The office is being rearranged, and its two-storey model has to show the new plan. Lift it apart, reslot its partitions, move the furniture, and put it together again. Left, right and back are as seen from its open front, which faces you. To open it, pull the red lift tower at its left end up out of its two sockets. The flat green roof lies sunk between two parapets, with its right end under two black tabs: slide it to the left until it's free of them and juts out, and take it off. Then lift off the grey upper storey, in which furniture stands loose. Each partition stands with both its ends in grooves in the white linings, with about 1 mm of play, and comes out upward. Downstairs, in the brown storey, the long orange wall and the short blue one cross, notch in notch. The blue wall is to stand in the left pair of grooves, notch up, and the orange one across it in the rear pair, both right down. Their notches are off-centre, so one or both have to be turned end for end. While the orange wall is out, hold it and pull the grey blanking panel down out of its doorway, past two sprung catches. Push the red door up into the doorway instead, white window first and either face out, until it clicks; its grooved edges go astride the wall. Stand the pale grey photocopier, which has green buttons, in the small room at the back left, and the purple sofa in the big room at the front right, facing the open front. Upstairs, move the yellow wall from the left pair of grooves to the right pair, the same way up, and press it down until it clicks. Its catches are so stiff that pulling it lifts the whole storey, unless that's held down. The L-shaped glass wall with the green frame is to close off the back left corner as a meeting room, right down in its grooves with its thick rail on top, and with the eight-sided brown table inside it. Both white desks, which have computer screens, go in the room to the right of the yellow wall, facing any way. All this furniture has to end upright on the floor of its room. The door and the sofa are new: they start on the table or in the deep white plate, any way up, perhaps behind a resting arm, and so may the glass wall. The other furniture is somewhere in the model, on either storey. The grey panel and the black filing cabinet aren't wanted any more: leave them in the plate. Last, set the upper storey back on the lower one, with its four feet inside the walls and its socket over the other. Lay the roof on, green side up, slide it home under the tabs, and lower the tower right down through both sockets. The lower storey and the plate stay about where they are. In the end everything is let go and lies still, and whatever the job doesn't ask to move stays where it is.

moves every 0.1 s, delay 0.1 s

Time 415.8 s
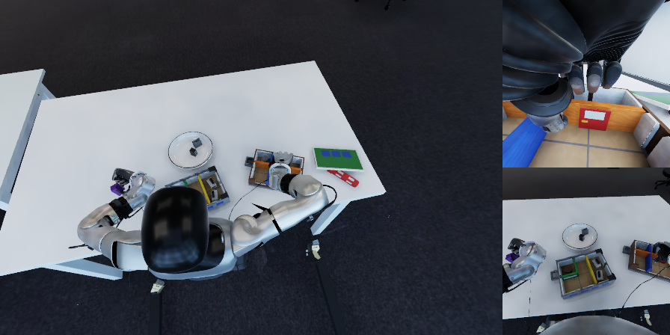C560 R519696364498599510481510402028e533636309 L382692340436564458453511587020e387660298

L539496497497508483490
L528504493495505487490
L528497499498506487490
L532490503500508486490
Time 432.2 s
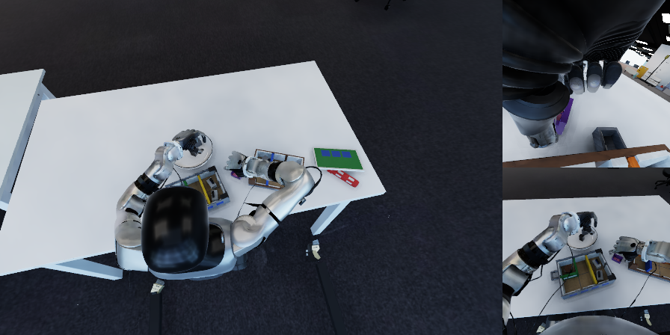C560 R482698360512597521590499456060e525636320 L452676375554584508512483598027e405665314

R500506501
R500508500
R500507501
R501504502501500499460
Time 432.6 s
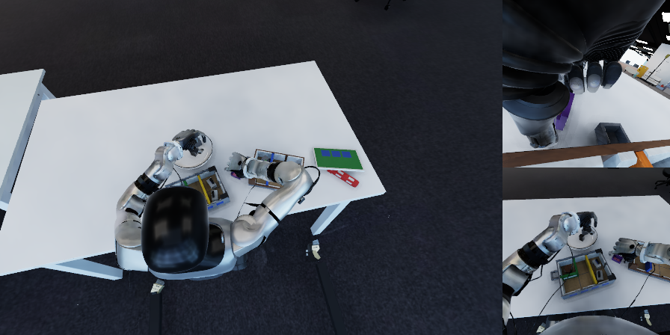C560 R482701360511597521590499456060e525638321 L452676375554584508512483598027e405665314

R501501502501500499460
R501499501500500500462
R500499501500500500464
R500499500500500500464
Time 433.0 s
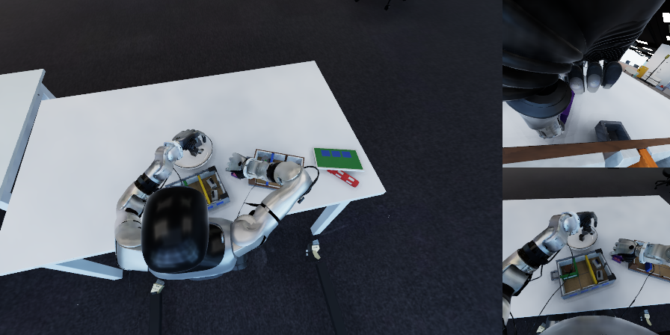C560 R482701360512597521590499456041e524638321 L452676375554584508512483598027e405665314

R500499500500500500464
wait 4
R500489500
R500478500
R505467498503497502490
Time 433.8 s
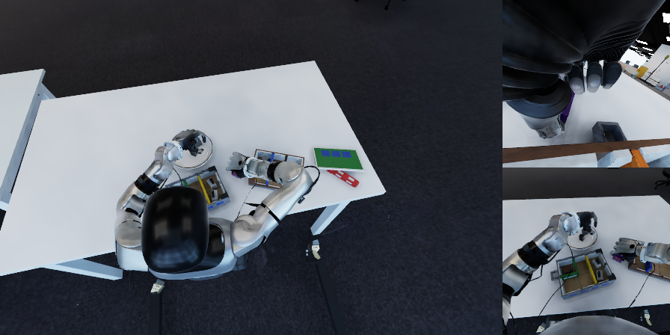C560 R483698361513596523590498456041e526636319 L452676375554584508512483598027e405665314

R508464496504494503490
R516465495507490504490
R520469493509486503490
R528478492509485501490
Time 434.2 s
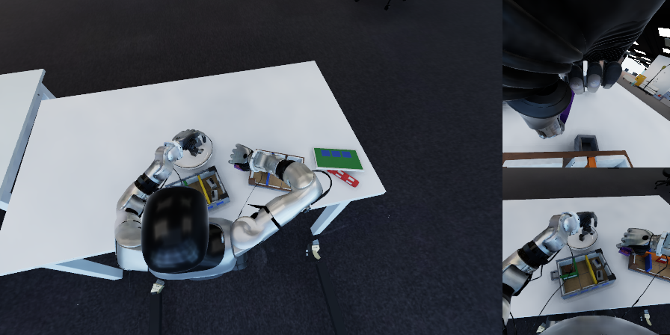C560 R488684360505595532593507464041e530632311 L452676375554584508512483598027e405665314

R533484493510484500490
R538494493507485498490
R542499493505486497490
R529502495502491497490
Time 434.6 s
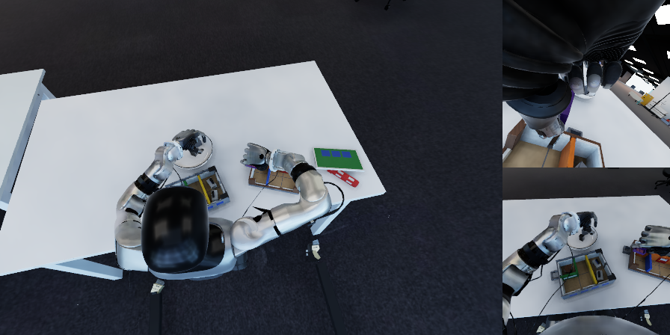C560 R499680359499591542597511479041e534632305 L452676375554584508512483598027e405665314

R530506496499494496490
R532509496498495496490
R532510497498496495490
R532512495495499496490
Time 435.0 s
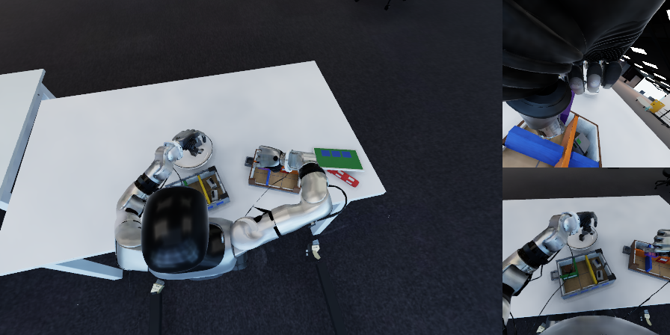C560 R510681357499591542599507487041e534632304 L452676375554584508512483598027e405665314

R529512495493501497490
R530512496492503497490
R524510497493503497490
R520508497494504498490
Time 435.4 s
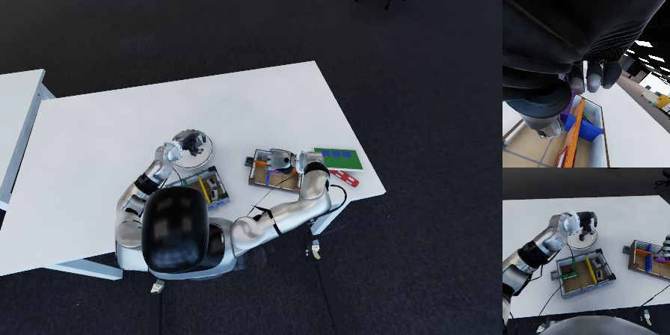C560 R520685356502594535599503486041e534633306 L452676375554584508512483598027e405665314

R517506497494504499490
R516505497494504499490
R513504498495504499490
R512504498496504499490e500506502
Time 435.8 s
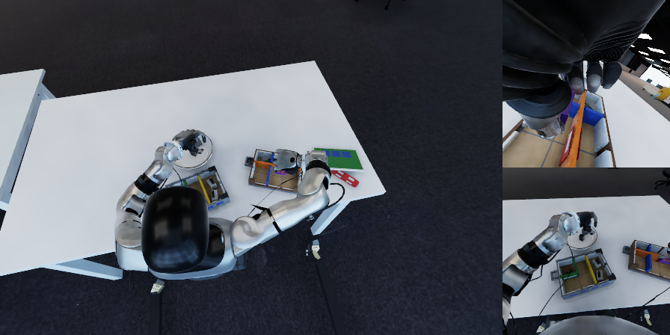C560 R524686355504595530599501483041e533634308 L452676375554584508512483598027e405665314

R511504498496504500490
R509502500497503500490
R509500501498503500490
R507501500
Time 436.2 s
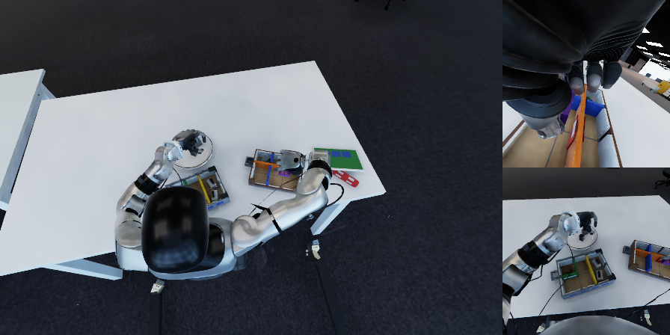C560 R527687355505597526598500479041e533635309 L452676375554584508512483598027e405665314

R505501500
R503502499
R502503498
R502503498
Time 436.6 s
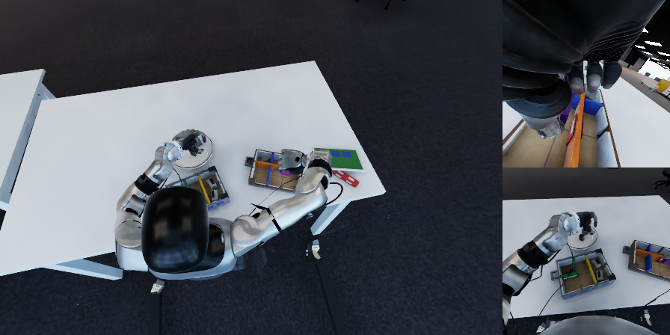C560 R528687355505597525598500478041e532636310 L452676375554584508512483598027e405665314

R502503498
R501502499
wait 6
R501506499499499499490
R501511498
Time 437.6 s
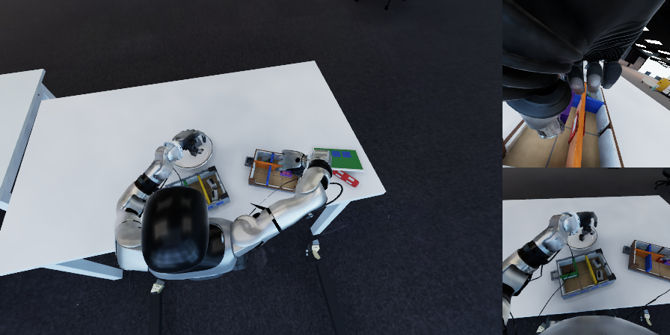C560 R529688354506597524598500478041e532636310 L452676375554584508512483598027e405665314

R501513498499499499490
R500507499
R499505500
R499505501
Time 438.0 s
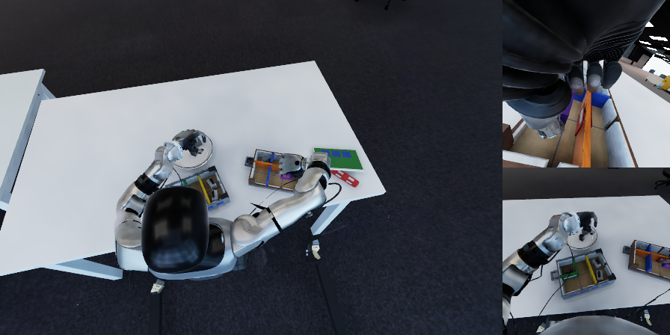C560 R529692353508597522598497480041e532637311 L452676375554584508512483598027e405665314

R498507501
R498507502
R499507502
R500505502
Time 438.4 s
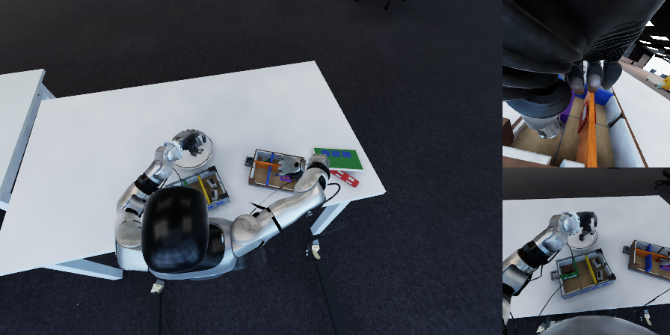C560 R529694353507597522598497480041e532639312 L452676375554584508512483598027e405665314

R499501502
R499499502
R499499502
R499498502
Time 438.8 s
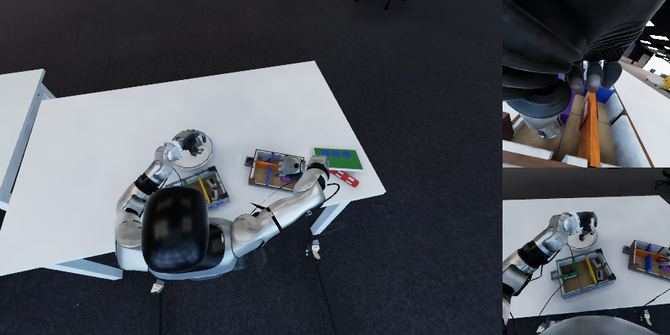C560 R529696353508597522598497480041e532639312 L452676375554584508512483598027e405665314

R499498502
R499498501
hold
R499502501
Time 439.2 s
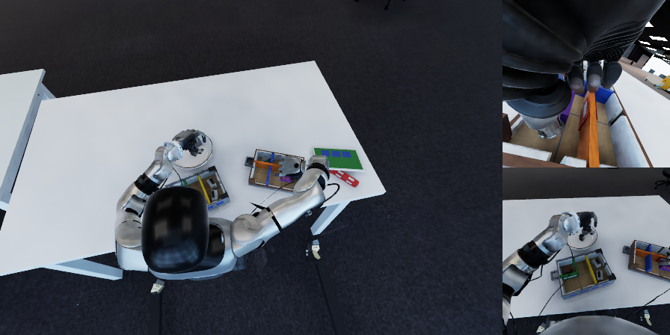C560 R529695353507597522598497479041e532639312 L452676375554584508512483598027e405665314

R499505501
R499507501
R500507501
R500507501
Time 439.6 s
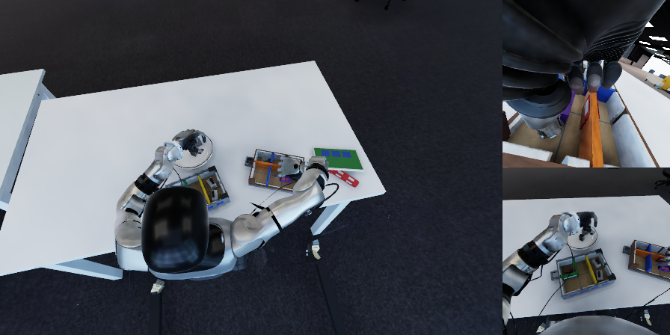C560 R529697353507597522598498479041e532640312 L452676375554584508512483598027e405665314

R501508501
R501505501
R500500500
R500500500500500500490
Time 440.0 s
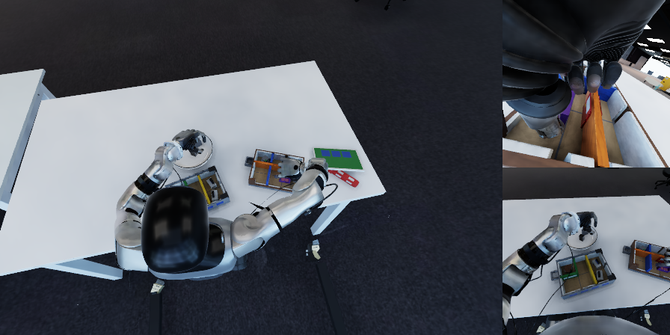C560 R528698354506597523598499479041e532641313 L452676375554584508512483598027e405665314

hold
hold
R501501499500500500522
R501501499500500500522
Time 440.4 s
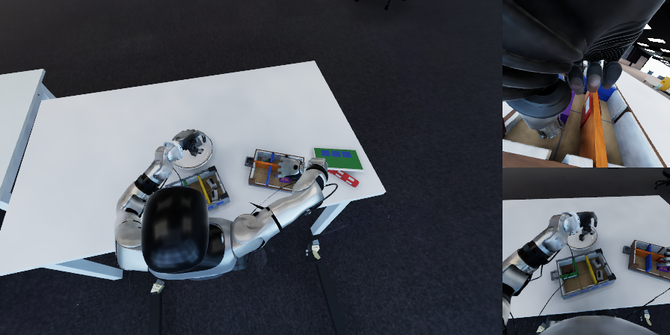C560 R528698354506597523598499479041e532641313 L452676375554584508512483598027e405665314

R501501499500500500518
R500500500500500500505
hold
hold
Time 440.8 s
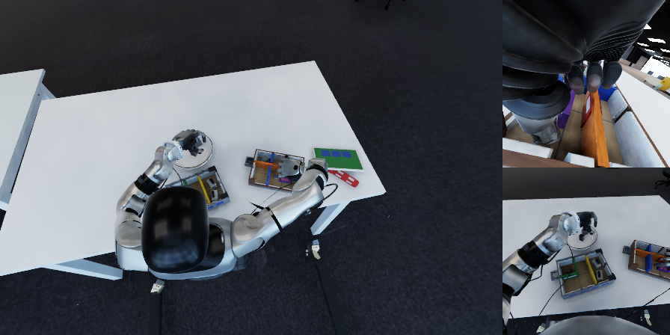C560 R528699354506597523598499479054e532641313 L452676375554584508512483598027e405665314

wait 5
R500488500
R500476500
R499469497
R498472494496498499500
R484480489496494497467
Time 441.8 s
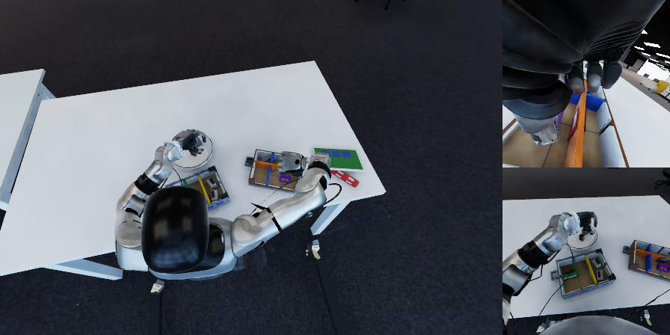C560 R528689355505596526598501478054e532637310 L452676375554584508512483598027e405665314

R471487487496489496467
R464492485496487497486
R460495487498485497500
R459496487499485497500
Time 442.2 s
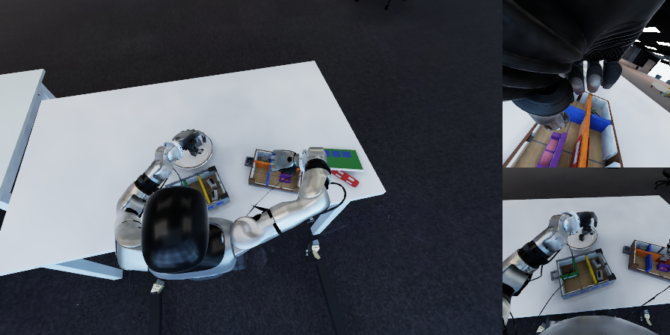C560 R519683351506597524599497490023e533632307 L452676375554584508512483598027e405665314

R457496488500485498500
R454495489501485499500
R454496489502486500500
R455496489503486500500
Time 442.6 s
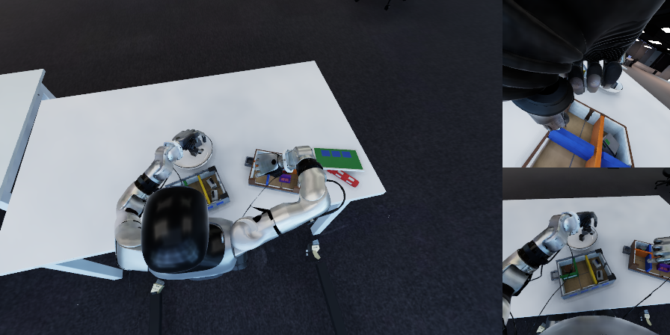C560 R505683347505597525600493506023e533631306 L452676375554584508512483598027e405665314

R454496489504486501500
R454497489505487502500
R454498489505487502500e497503509
R454499489506488503500e496504510
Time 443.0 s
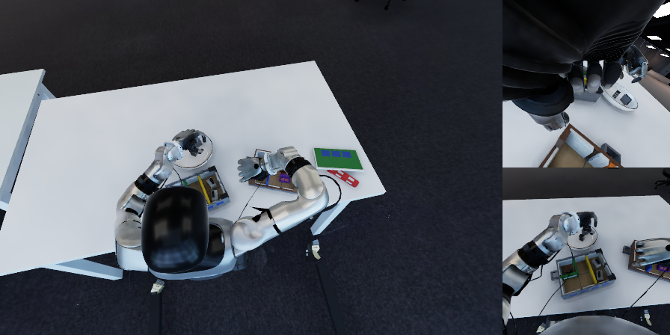C560 R493682344502596529598493518023e532630307 L452676375554584508512483598028e405665314

R454499490506489504500
R454497491508489505500
R455501489506491505500
R456502489507492505500
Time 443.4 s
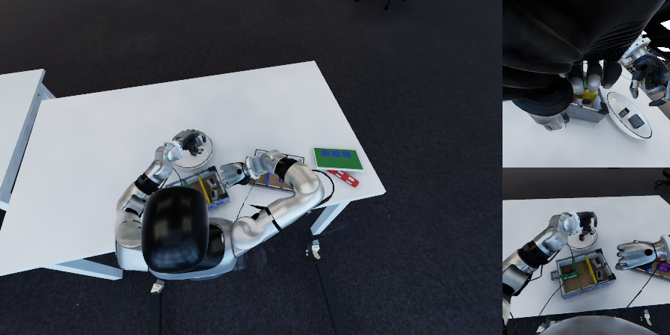C560 R479683341495593535595494529023e530631312 L452676375554584508512483598028e405665314

R459503489506493505500
R471501492505495504500
R476501493504496504500
R479501494504497504500
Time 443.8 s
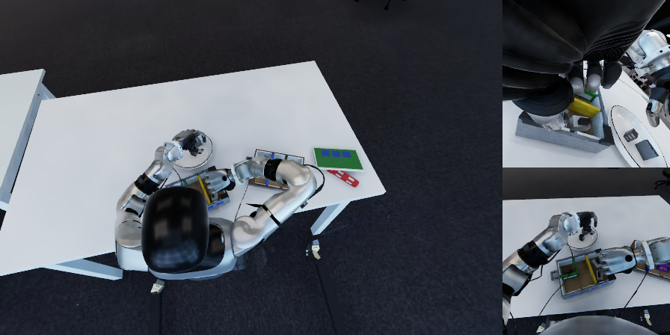C560 R467685339489591541593496535023e526633318 L452676375554584508512483598028e405665314

R479502493503497504500
R482501495504497503500
R485500495503497502500
R487500496503497502500
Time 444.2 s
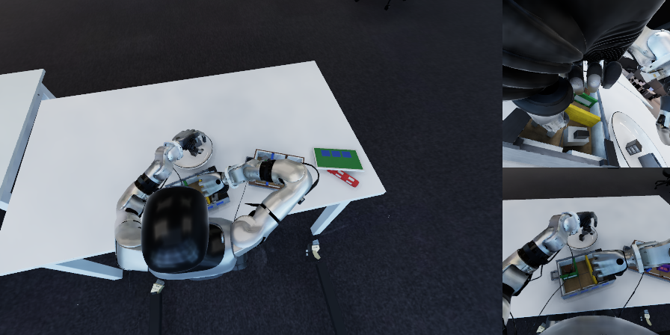C560 R461687337486590542593498537023e524634320 L452676375554584508512483598028e405665314

R489500496502497502500
R489500496503497502500
R489500496503497502500
R489500495503497502500
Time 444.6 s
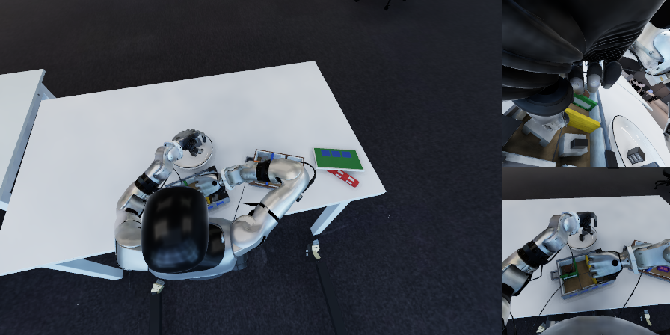C560 R458688336484589543592498538023e522635322 L452676375554584508512483598028e405665314

R492499496502498502500
R495498497
R497498497
R497498497
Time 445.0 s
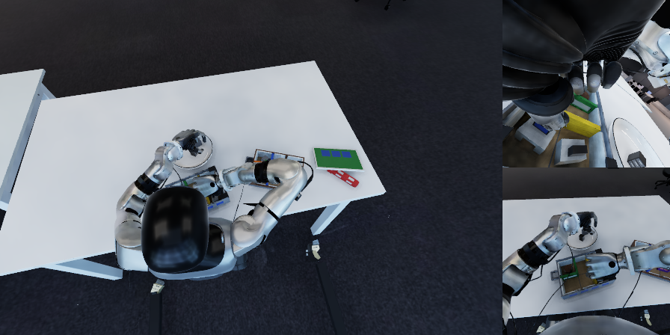C560 R457688336483588544592499538023e522636323 L452676375554584508512483598028e405665314

R497498497
R498498497
R498498498
R499499498
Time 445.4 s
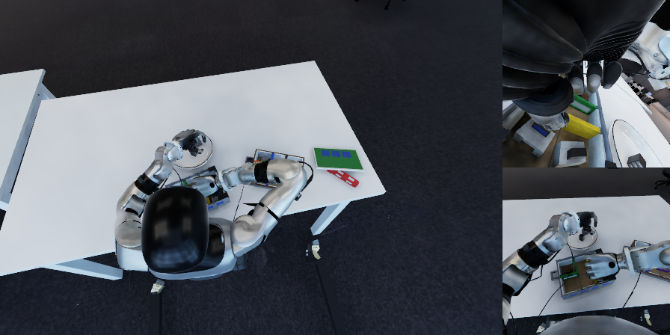C560 R456687336482588545592499539023e522636323 L452676375554584508512483598028e405665314

hold
hold
hold
hold
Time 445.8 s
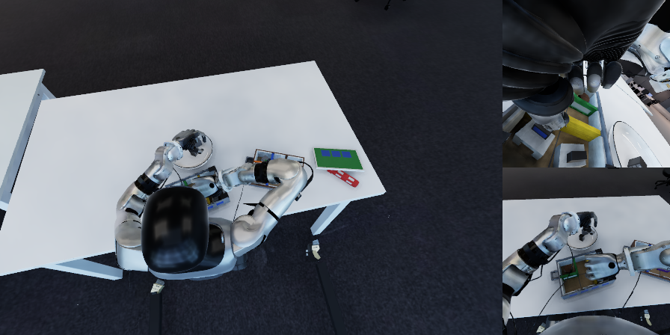C560 R456687335481588545592499540023e521636323 L452676375554584508512483598028e405665314

R495504508500499500500
R491508514
R490510518500499499500
R495506514
R497507510501500500500
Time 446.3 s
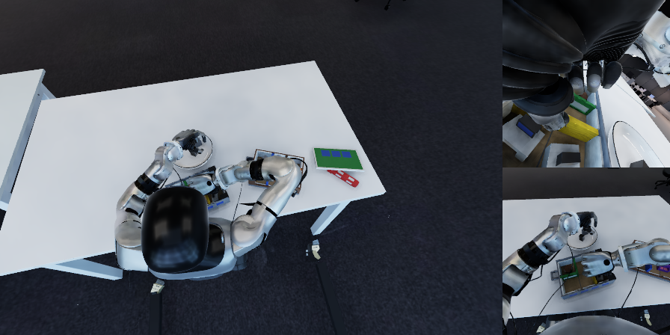C560 R453690339481588544591499542023e518638326 L452676375554584508512483598028e405665314

R499509507
R498509506
R499507506
R500507504
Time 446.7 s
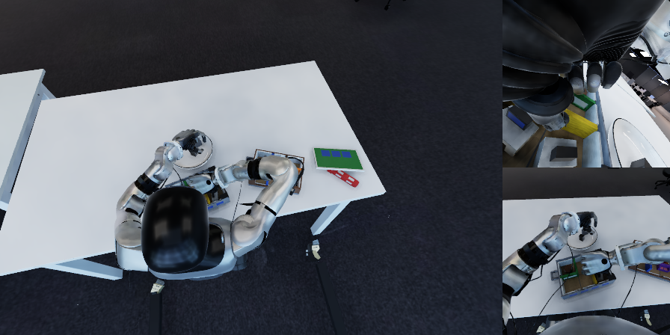C560 R452693340480587544591500542023e516639327 L452676375554584508512483598028e405665314

R501508502
R501509502
R501508502
R501505502500500499477
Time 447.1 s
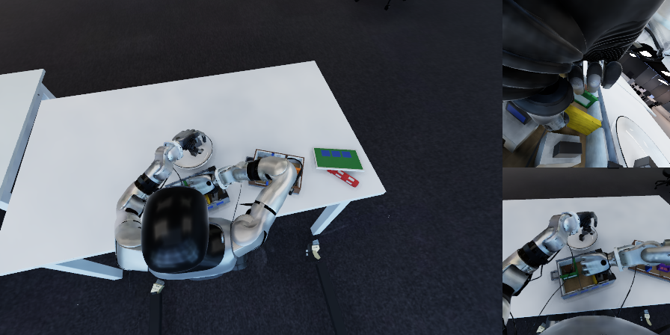C560 R452695341480587544591500542023e516641328 L452676375554584508512483598028e405665314

R501502502500500499477
hold
hold
hold
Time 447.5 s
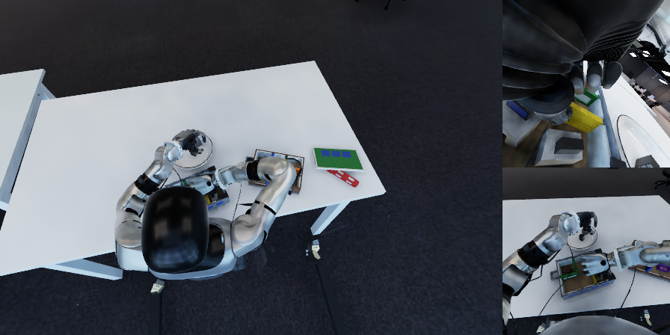C560 R452696341480587544591499542008e515641328 L452676375554584508512483598028e405665314

hold
hold
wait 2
R501492500497500505497
R500483499494500511497
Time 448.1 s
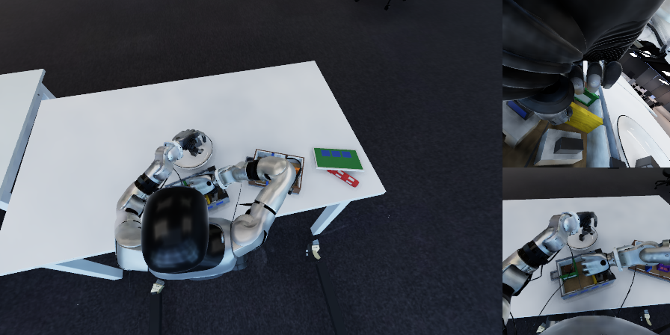C560 R452696341480588544591500542008e516641327 L452676375554584508512483598028e405665314

R500474498495500511497
R498469497497500508497
R509464493500502505497
R521464486499504504497
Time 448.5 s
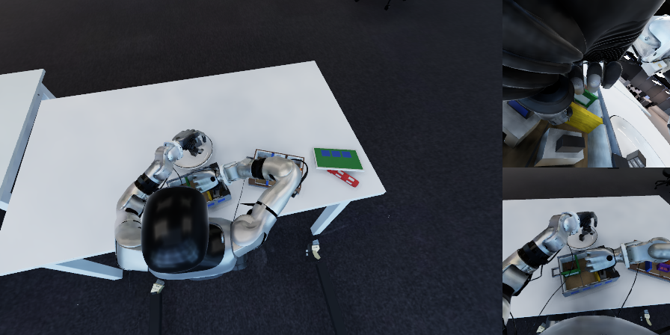C560 R455689342476588542591506540008e520638324 L452676375554584508512483598028e405665314

R530468485499507503497
R529473484499506503497
R520481487499504503497
R522483491499504503497
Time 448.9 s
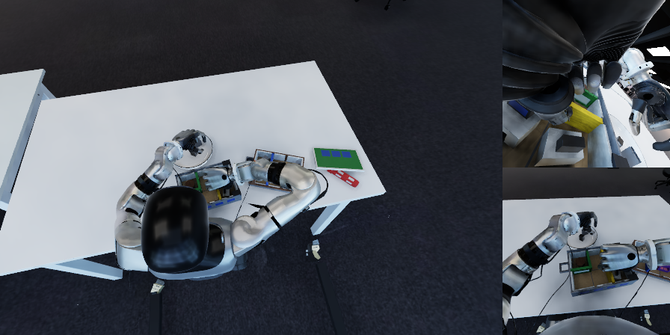C560 R467679339480587545595507529008e530633311 L452676375554584508512483598028e405665314

R526483492499505503497
R524484495499505503497
R525487495499505502497
R528487496499505502497
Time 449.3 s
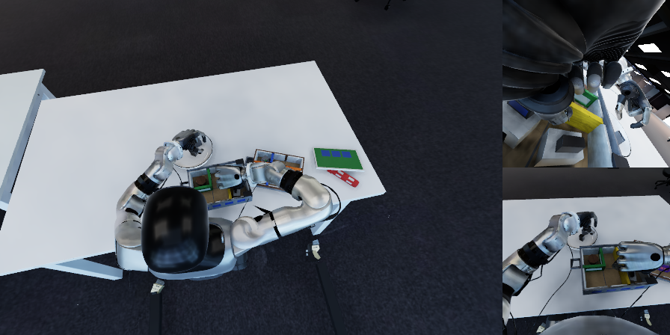C560 R476675337483587546597507523008e535633302 L452676375554584508512483598028e405665314

R527488500500506502497
R527490504500505502497
R530491506500506502497
R528492507501506502497
